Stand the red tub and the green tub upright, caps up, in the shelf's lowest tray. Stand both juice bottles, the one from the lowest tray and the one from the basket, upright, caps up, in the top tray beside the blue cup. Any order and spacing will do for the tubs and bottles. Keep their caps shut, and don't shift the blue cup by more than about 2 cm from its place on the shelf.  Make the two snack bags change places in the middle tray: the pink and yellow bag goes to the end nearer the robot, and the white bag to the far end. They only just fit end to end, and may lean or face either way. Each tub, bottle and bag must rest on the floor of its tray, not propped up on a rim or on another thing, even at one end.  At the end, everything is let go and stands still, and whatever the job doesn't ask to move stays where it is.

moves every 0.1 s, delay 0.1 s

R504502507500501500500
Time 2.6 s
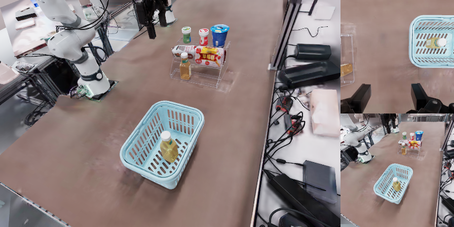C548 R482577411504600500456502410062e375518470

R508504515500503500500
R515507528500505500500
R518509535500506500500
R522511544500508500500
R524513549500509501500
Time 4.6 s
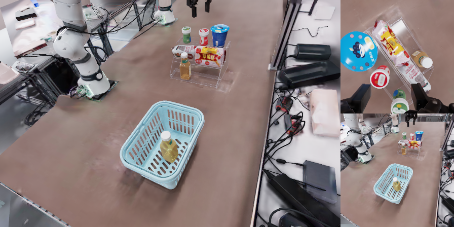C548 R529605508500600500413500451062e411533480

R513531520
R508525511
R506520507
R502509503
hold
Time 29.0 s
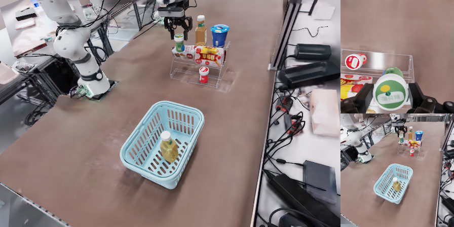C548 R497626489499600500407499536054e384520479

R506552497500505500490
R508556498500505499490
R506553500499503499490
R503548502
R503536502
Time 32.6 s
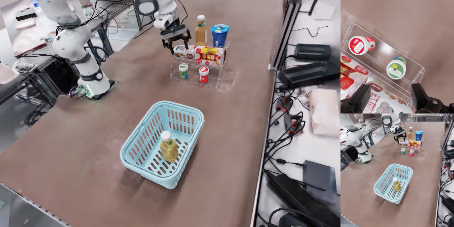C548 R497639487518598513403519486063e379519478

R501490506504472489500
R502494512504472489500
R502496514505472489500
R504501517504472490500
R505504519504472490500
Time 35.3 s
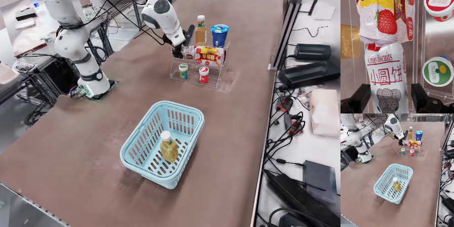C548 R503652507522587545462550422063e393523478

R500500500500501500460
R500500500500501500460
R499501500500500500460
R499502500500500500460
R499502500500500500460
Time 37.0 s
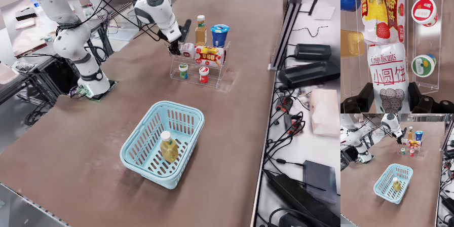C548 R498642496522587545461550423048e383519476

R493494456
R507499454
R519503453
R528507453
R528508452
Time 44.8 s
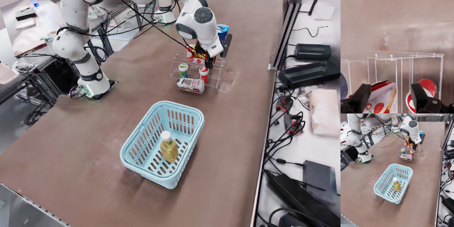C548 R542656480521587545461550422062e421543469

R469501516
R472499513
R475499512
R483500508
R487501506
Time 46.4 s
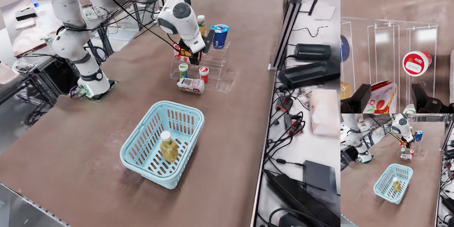C548 R524650482523587544462550422062e406530471

R474494462497504495500
R469495458497504494500
R470496458497504493500
R474506463498503494500
R477514469498502496500
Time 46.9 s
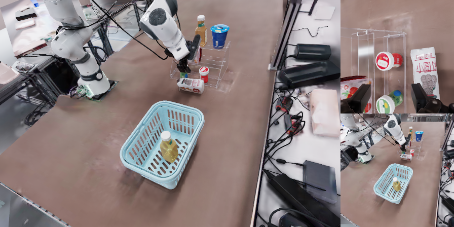C548 R511647461535586538461550423062e394524469

R484523478
R488526483
R493525489
R496520491
R499508496
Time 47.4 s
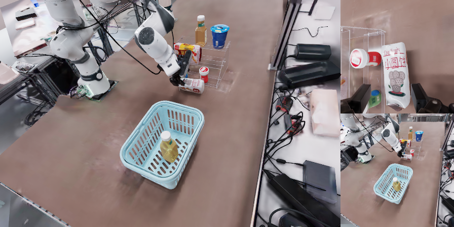C548 R503659451537585537462550422062e396525466

R500502499
R501498500
hold
hold
R504508502
R507517504
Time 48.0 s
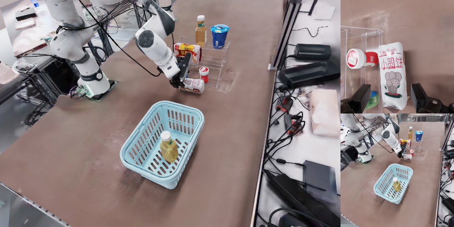C548 R503660450537585537462550422062e397526465

R509522505
R509519505
R508513505
R508514505
R508516505
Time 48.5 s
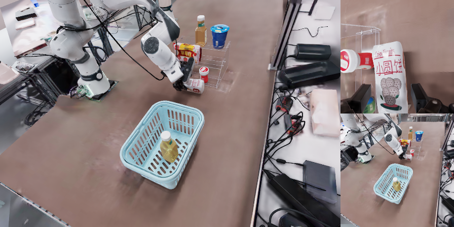C548 R506669453537585537462550423062e404530464

R508515505
R505508503
R502502500
hold
hold
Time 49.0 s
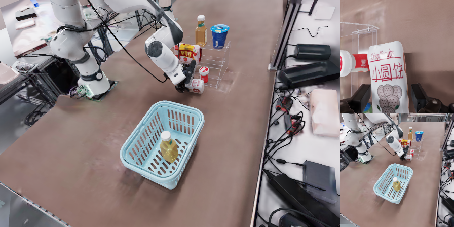C548 R508674455537585537462550422062e408532463

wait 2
R501500500500501500460
R501500500500501500460
R500500500500500500460
R499501500500500500460
R499502500500500501460
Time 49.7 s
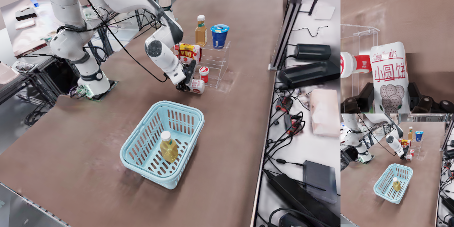C548 R509673455538585537462551423048e408532463

R499502500500500501460
R499502500500500501460
R499502500
R499502500
R499502500
hold
R500490499
R502478498
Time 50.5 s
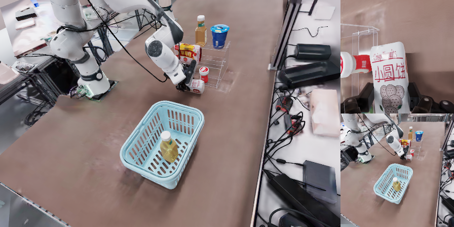C548 R509673455537585537461550423048e407532464

R505457497
R507444497
R507444498
R508450499
R517460506
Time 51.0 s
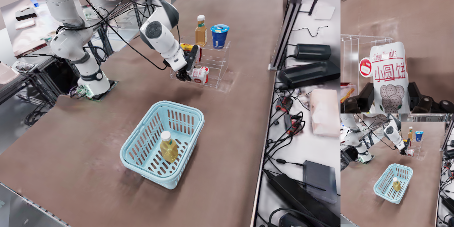C548 R511652453537585537461550423048e398526467

R523466512
R532478521
R537483526
R535490530
R528493529
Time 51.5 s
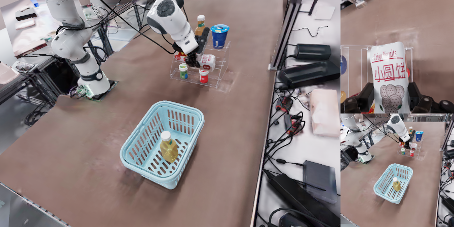C548 R525640464537585537461550423048e398526469

R517496523
R513496519
R507496508
R505494502
R502494498
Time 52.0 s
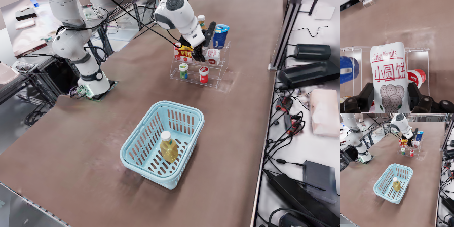C548 R531641473537586537461550423048e403528471

R502494500
R501495501
R502495501
R501496500
R500497500
hold
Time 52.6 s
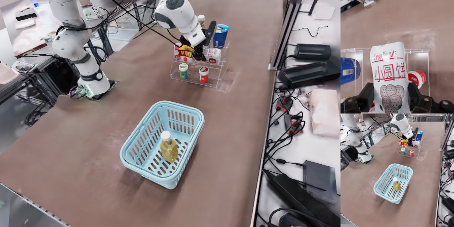C548 R532639473537585537461550423048e403528471

hold
hold
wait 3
R505502512
R510503524
R515507530
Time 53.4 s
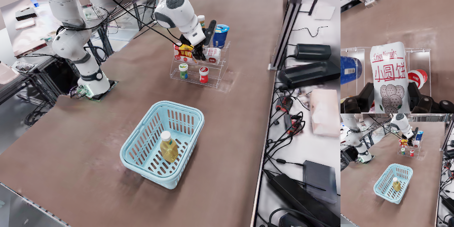C548 R533639476537585537461550423048e403528471

R517511527
R513517517
R510521513
R507520508
R506515507
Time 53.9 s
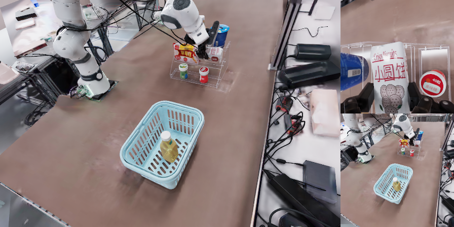C548 R538647487537586536461550423048e409532474

R505511505
R504510504
R504507502
R504502501
R502499501
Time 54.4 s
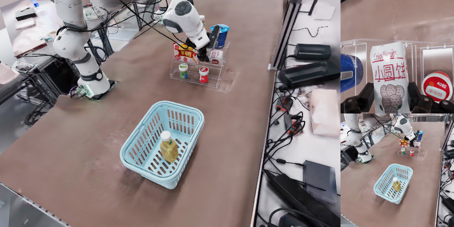C548 R539652489537586536461550423048e413534474

hold
hold
hold
hold
hold
hold
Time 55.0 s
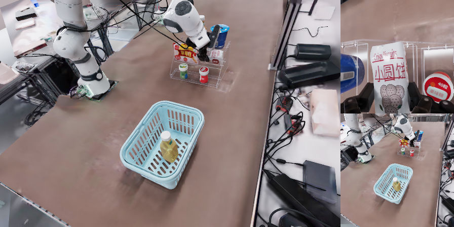C548 R539652490537585537461550423048e413534474

R501501499500500499515
R501501499500500499515
R500501500500500500515
R500500500500500500512
R499500500500500500505
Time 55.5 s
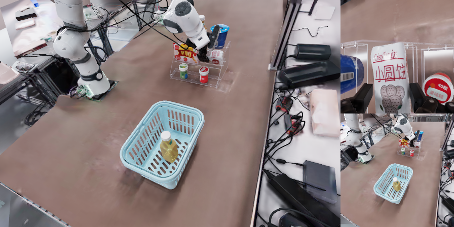C548 R540652489538585537461550423060e413534474

hold
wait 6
R497488494
R494477489
R488462480
R485457475
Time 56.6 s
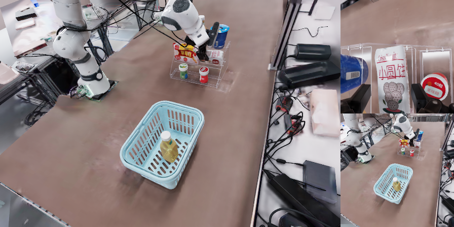C548 R538645486539585537462551423063e409532473

R482463467499500502500
R480471462
R478486453496500505500
R475494448494499507500
R474498445493499508500
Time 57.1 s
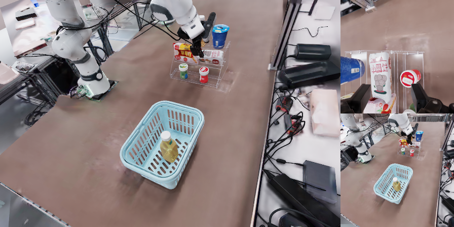C548 R528630465535588533460546421063e397525470

R476498444494499507500
R475497443495499507500
R475498444495499506500
R475498444494499506500
R475498444494499506500
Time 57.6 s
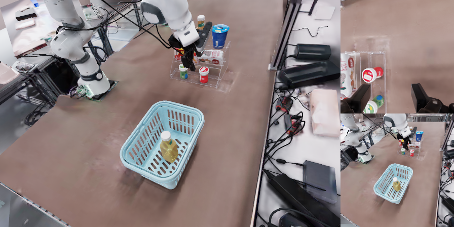C548 R515629435524594523457532416063e394524465

R476498444494499507500
R476498443495500507500
R476499443494500506500
R476498443494499506500
R475498444494499507500
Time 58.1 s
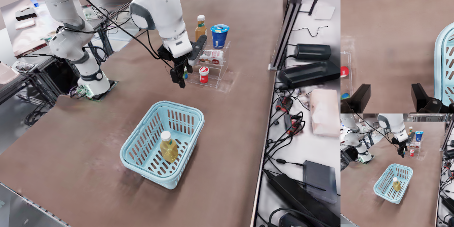C548 R502628404514598513455518413063e395526459

R476498444495499507500
R476499442494499507500
R475499442493499508500
R478504446495500506500
R479510449498500503500
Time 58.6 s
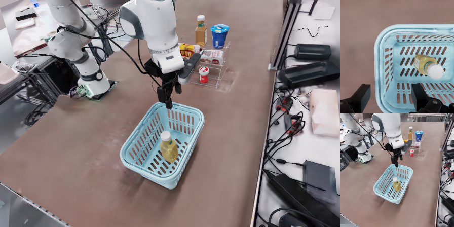C548 R489628374502600502455502411063e399531452

R481515456
R485516464
R493513476
R494512481
R498505490
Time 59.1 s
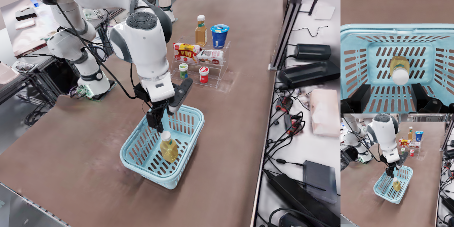C548 R480635355500600501455501411063e403536444

R500501497
R502498501
hold
hold
hold
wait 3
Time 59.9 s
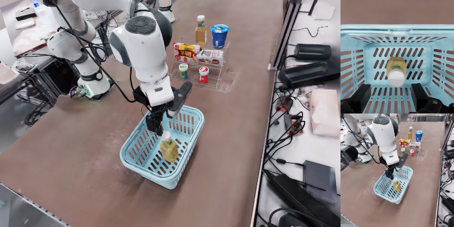C548 R480636353500600501455501411063e404538442

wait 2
R499510498
R497519496
R497526495
R497525495
R499521498
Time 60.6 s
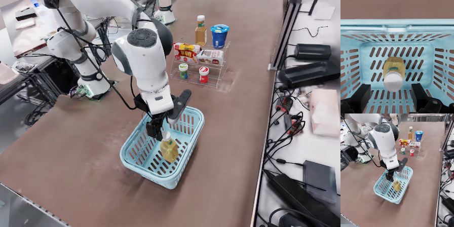C548 R479643352500600501455501411063e405539441

R501520499
R502519499
R501517499
R500509499
R501503500
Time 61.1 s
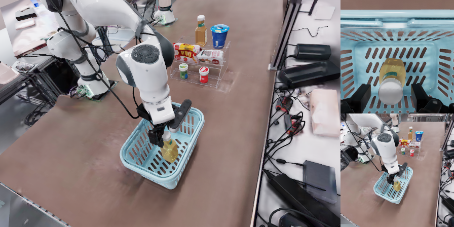C548 R479653352500600501455501411063e407542440

hold
hold
hold
hold
hold
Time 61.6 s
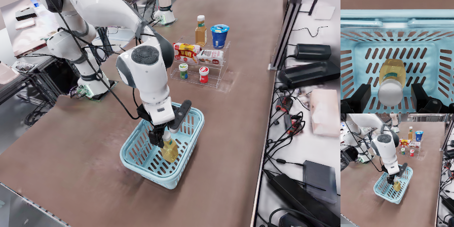C548 R479653352500600501455501411063e407542439

hold
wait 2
R499500500499500500460
R499500500499500500460
R500500500500500500460
R501499500500500500460
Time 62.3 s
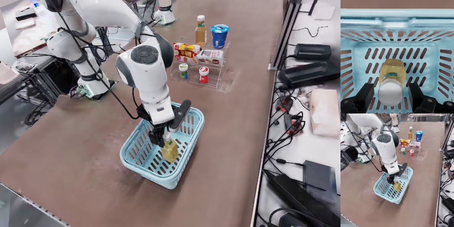C548 R479653352501600500455500411051e407541440

R500500499500500500460
R500501500500500500460
R500501500500500500461
R500501500500500500461
R500501500500500500461
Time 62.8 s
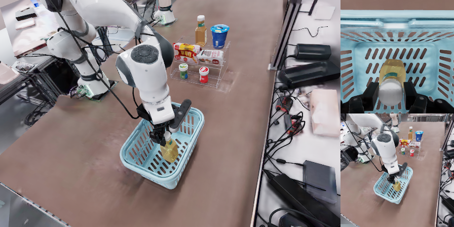C548 R479653352501600500455500411039e406541440

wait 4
R500489500
R500477500
R500454500
R499437500
R498430501
R499432500
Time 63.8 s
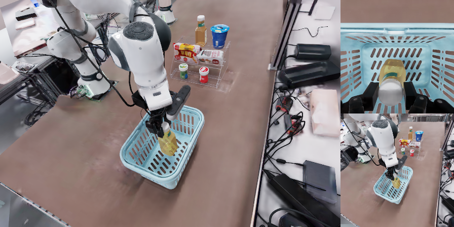C548 R479635352501600500455501411039e403538442

R499432500
R499430500
R499434504
R500440508
R502457520
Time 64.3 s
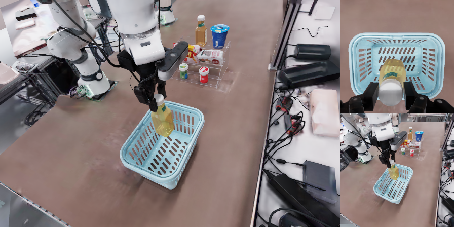C548 R479602353501600500455501410038e400534444

R503467529
R504482546500499501490
R505490556500498501490
R506498563
R507499563498499499490
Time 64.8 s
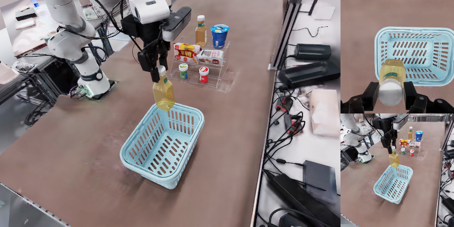C548 R483592374499600502457501410038e394528453

R506500563499498499490
R506499564
R507499562499499500490
R507499562498498500490
R507499563
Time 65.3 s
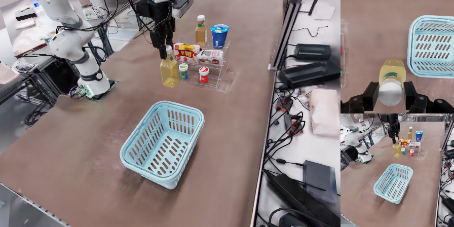C548 R487593409499600501460501408038e382520466

R507499562499499499490
R507499562
R507499562499498499490
R507499563
R508499562500499499490
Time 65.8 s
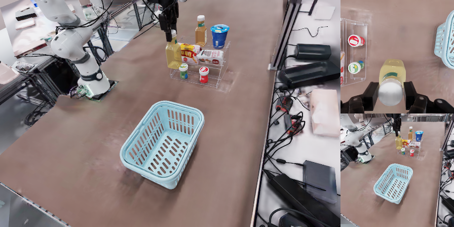C548 R491595443500600500463500407038e375518474

R508499562500499500490
R509499562500498500490
R510499563
R511499562500499499490
R514498561
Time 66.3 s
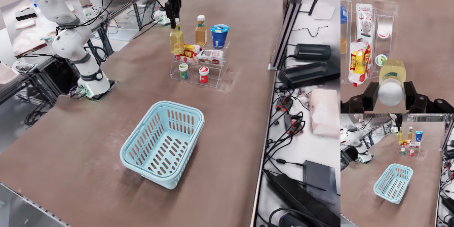C548 R496597478499600501466500406038e376518478

R515498561499499499490
R519499560
R521499559
R521498553
R520498547
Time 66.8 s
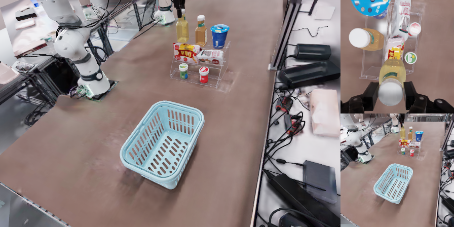C548 R504600511500600500468501405038e386521482

R515502534
R512507526
R506513513
R504515506
R501507500
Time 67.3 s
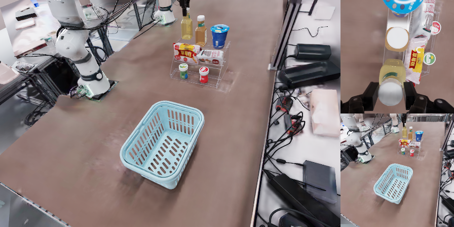C548 R510606527499600500467500405038e397525485

R501498499
R501492499
R499493498
R499494498
R499494499
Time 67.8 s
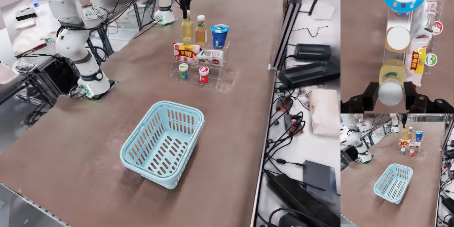C548 R510608527500600500467500405038e397525485

R499496499
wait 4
R500505501
R499509501
R499512501
R501510501
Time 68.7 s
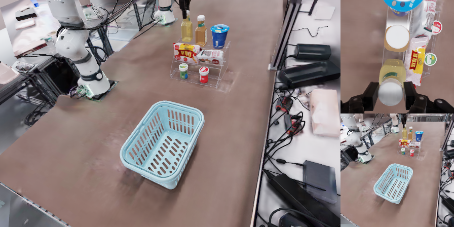C548 R510609527500600500467500405038e397525485

R501507500
R501507500
R501508500
R501508501
R501505500
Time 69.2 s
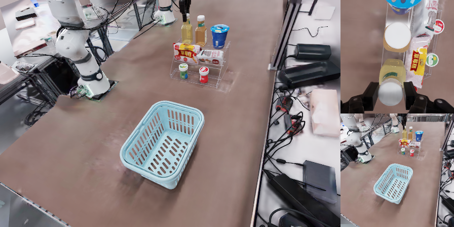C548 R510613527500600500467500405038e397525485

hold
hold
hold
R501500500501500500524
R500500500500500500524
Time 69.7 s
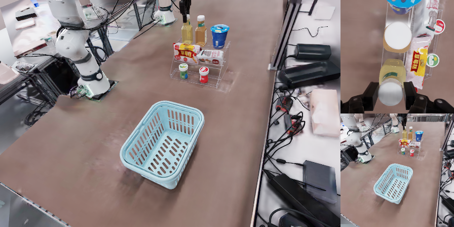C548 R510614527500600500467500406038e397525485

R500500501500500500524
R499500501500500500520
R499502500500500501514
R500502499500500501508
hold
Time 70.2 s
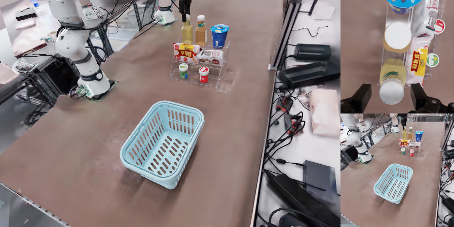C548 R510614527500600500467500406062e397525485

hold
hold
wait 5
R500485500
R500471500
R499461495
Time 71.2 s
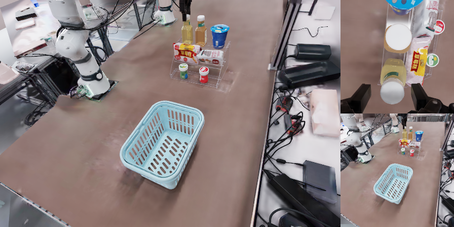C548 R510610527500600500467500405063e398525484

R498464490
R499474478
R499479469
R499485470
R498488478
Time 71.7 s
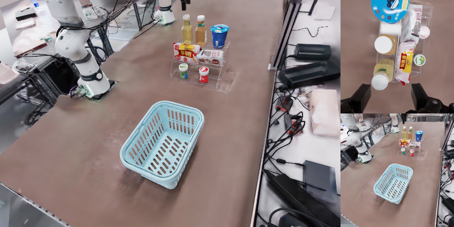C548 R510595517500600500467500406063e395524483

R498495491
R499498497
hold
hold
hold
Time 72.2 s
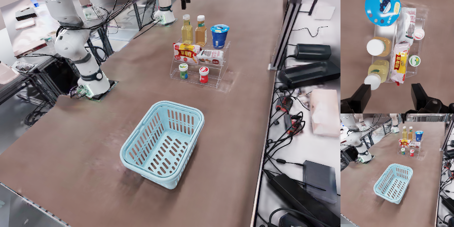C548 R510592513500600500467500405063e394523482

hold
hold
hold
hold
hold
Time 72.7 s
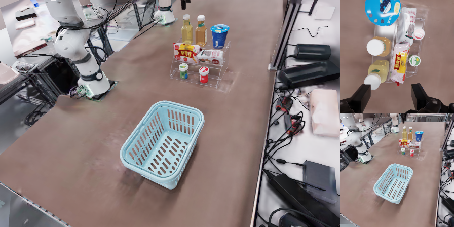C548 R510592513500600500467500405063e394523482

hold
hold
hold
hold
hold
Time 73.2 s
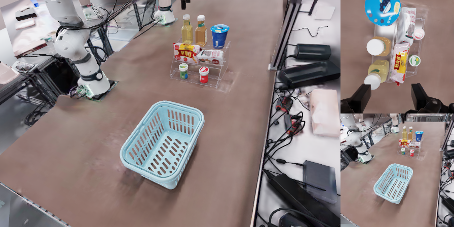C548 R510592513500600500467500405063e393523482

done
